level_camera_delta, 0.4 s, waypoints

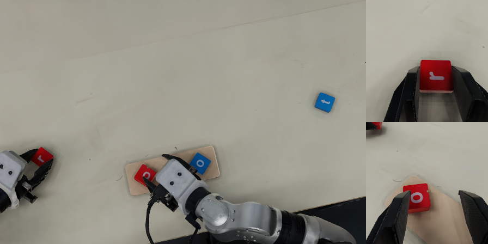R -48 966 150, -67 49 56, 64 -1 77, 52. L -273 990 175, 51 49 71, 82 -2 -58, 31. Camera 1013, 0 97 24, 100 0 0

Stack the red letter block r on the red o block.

R633494551501554501501 L566476477503498499487
